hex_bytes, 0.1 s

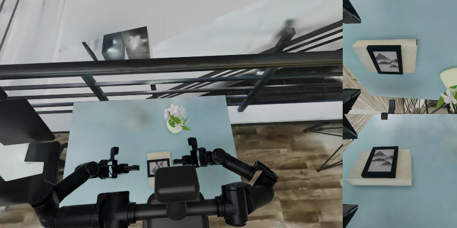R 35 1267 178, -61 79 -6, 79 61 7, 106. L -232 1266 141, 71 70 7, 70 -72 6, 106. Camera 1416, -1 93 38, 100 1 0

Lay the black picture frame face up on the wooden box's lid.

done
